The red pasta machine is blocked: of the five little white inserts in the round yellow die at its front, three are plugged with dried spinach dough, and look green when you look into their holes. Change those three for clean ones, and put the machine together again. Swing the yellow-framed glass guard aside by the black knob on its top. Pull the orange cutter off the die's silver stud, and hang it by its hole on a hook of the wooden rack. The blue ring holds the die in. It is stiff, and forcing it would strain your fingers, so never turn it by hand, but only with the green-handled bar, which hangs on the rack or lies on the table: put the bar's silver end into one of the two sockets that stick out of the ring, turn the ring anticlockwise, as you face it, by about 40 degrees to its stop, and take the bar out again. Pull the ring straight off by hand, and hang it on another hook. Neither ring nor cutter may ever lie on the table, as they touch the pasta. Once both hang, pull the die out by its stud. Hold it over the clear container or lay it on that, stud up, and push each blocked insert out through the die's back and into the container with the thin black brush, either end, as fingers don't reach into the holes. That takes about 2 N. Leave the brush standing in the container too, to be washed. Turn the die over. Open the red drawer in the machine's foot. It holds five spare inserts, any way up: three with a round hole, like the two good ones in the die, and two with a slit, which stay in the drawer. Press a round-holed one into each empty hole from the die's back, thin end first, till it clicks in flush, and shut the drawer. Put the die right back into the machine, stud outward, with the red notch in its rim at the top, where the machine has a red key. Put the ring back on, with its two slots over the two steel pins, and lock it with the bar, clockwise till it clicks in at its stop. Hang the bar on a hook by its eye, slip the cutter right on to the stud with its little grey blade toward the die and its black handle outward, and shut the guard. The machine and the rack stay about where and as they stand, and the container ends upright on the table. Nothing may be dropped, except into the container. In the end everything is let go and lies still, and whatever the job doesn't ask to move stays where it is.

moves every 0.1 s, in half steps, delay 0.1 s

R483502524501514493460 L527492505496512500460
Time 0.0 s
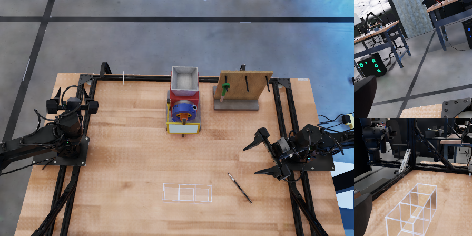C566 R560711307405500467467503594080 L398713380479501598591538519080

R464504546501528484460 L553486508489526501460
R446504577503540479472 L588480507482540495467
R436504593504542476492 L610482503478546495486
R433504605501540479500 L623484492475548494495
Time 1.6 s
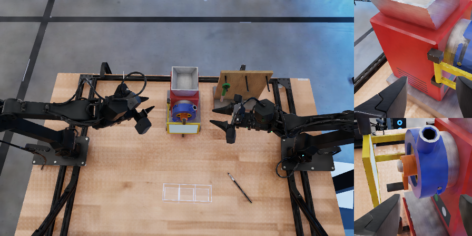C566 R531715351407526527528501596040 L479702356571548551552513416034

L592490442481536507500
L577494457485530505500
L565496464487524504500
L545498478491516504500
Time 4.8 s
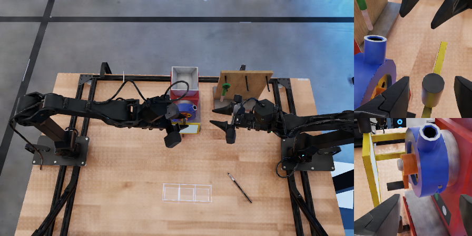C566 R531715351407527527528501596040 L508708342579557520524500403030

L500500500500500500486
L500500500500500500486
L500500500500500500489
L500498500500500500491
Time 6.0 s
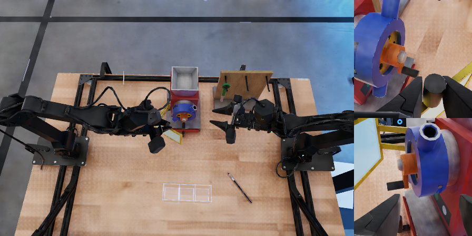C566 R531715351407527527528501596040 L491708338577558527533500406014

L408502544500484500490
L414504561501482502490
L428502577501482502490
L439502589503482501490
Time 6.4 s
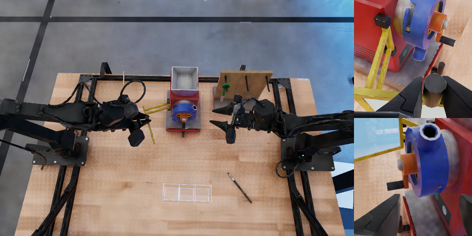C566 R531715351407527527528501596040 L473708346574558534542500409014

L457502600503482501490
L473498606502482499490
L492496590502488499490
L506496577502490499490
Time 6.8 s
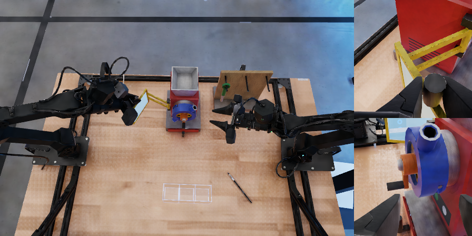C566 R531715351407527527528501596040 L464708367568558545555500416014

L510498553500494500490
L508498536500496500490
L506498517
L503500505
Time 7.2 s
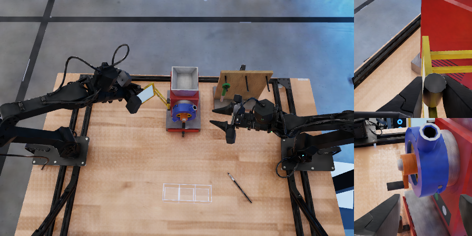C566 R531715351407527527528501596040 L466708377566558547558500419014

hold
hold
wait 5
R488500493489512501500 L500500500500500500521
R478502486477524502500 L500498500500500500521
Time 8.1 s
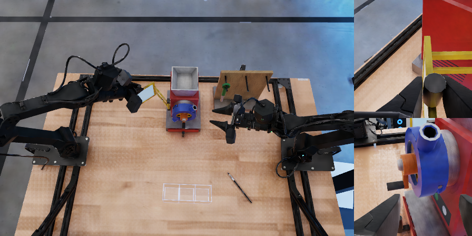C566 R531715351408527527529502596040 L466708377566558548558500419015

R467502478462540505500 L489478492500500500517
R461502474453550505500 L478454486
R458504473453558503500 L492430469501506497500
R461504479453560500500 L507416454502514495500
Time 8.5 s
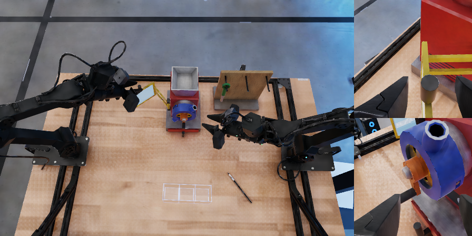C566 R524716346418534545554525580040 L465701375567557547557500418033

R460500486458562500500 L543424433506528488500
R460498495462564500500 L568440421508536485500
R458498505467562500500 L578456414509540478500
R460498515470560501500 L575460415511538472500
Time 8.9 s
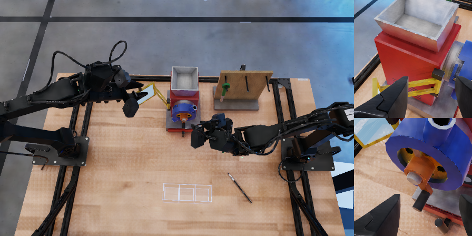C566 R516716344442549565581542541040 L474688361580549535540499408033

R468502517473548504500 L558466426509530472500
R475506517478540506500 L540468436507524472500
R479506512485526505500 L521474457503516479500
R486504507489518505500 L512480470502512486500
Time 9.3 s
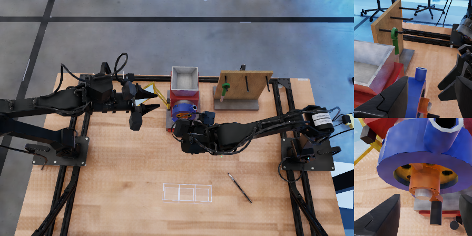C566 R510717347464559572588548505040 L485681347593531519521499402033

R493504503495508503500 L505492487501506493500
L502500495
hold
hold
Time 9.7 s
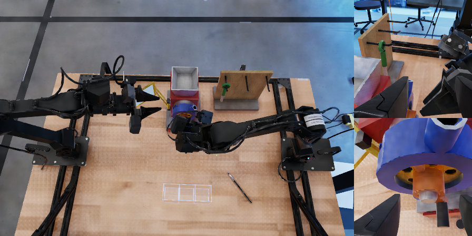C566 R508717348467561572587549498040 L486679344595526515516498401033

hold
R492518515
R482532531501500502500
R482534531
R487526524503500501500
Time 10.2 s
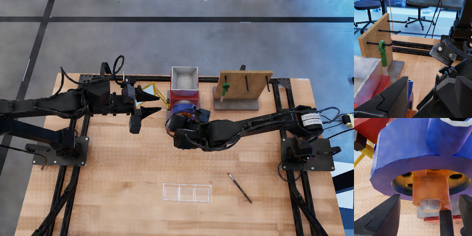C566 R506721352467561572587550498040 L486679344595526515516498401033

R494512510
R500506504
hold
hold
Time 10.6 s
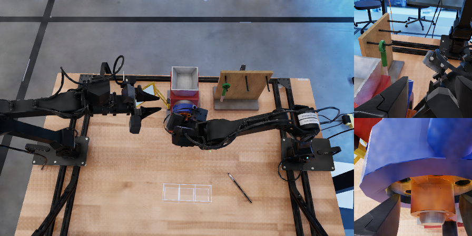C566 R505724354466560572587550499040 L486679344595526516516498401033

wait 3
R500500500501500502460
R500500500498502501460
R499500498500500500473
R500498500500500500473
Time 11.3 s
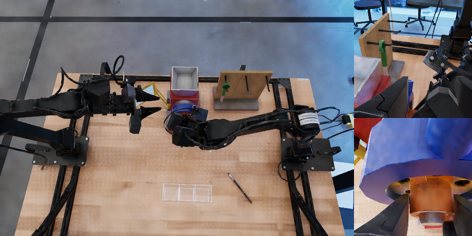C566 R505724354466560572586550499028 L486679344595526516516498401033

R500502500500500500473
R499500480
R501498460
R504502445
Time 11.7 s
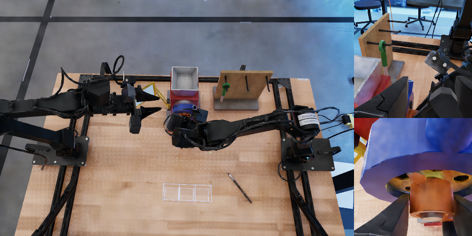C566 R505724351466560572587550499028 L486679344595526516516498401033

R511502444499498498490
R550498447501496497490
R586496452501494497490
R608488457504496503490
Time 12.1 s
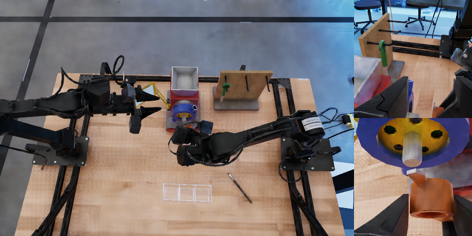C566 R512723340465560572587549501028 L486679344595526516516498401033

R612480460505496506490
R615474480505498506490
R616470497503498507490
R613474523501500506490
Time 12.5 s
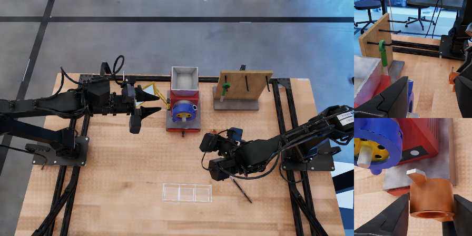C566 R534718334461557573585552505028 L486679344595526516517498401033

R610478540497502504490
R605488561495506498490
R600496570491508495490
R596504576488508493490
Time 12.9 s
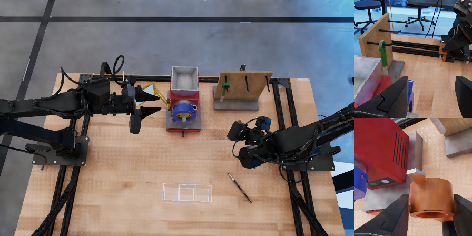C566 R556714344462558572584554501028 L486679344595526516517498401033

R594508577487506491490
R590504572489502492490
R585498570493500495490
R569488556502496499490
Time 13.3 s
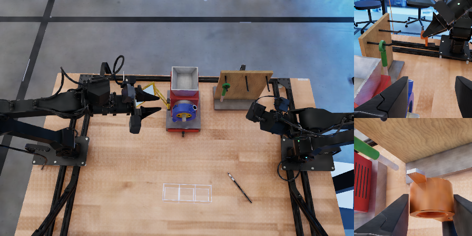C566 R575715358468566568587549493028 L486679344595526516517498401033

R555480545509494500490
R537482531511494499490
R524486522509496500490
R509494509
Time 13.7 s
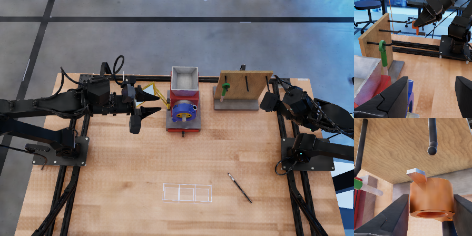C566 R585711367466563570587549498028 L486679344595526516516498401033

R504498503
hold
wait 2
R502496513
R502492528503504501490
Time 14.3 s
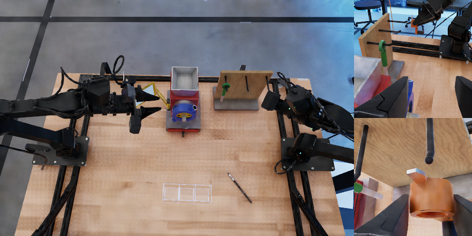C566 R586711368466562571587549499028 L486679344595526516516498401033

R501492539
R501496544
R502500546
R501500544
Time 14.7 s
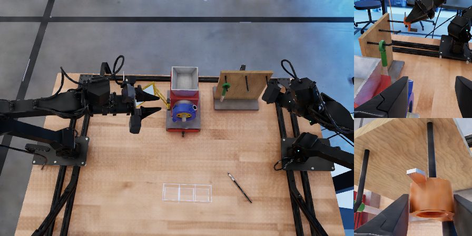C566 R586709375465560572586551499028 L486679344595526516516498401033

R499504529
R498514514
R500512504
R501506502
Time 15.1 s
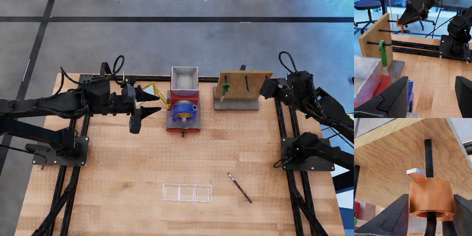C566 R586712380466561572587550498028 L486679344595526516516498401033

hold
hold
R500500500500498500515
R500500500500500500515
R507486483500500500513
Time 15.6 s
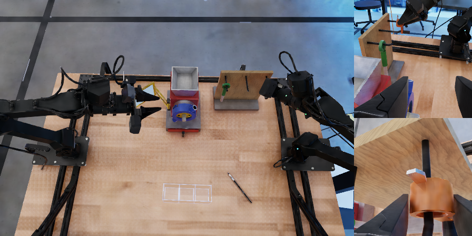C566 R586712380466561571587550498034 L486679344595526516516498401033

R517472465
R501480437496504497500
R481494418493506495500
R456492417506506488500
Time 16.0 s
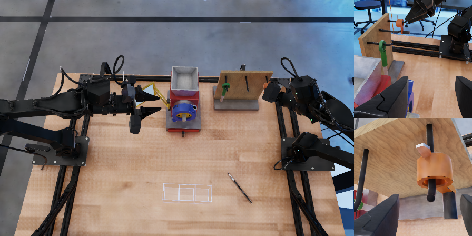C566 R586708371467563571587549498041 L486679344595526516516498401033

R467488454511506490500
R452484452520502486500
R426498458521502470500
R403504464529504459500
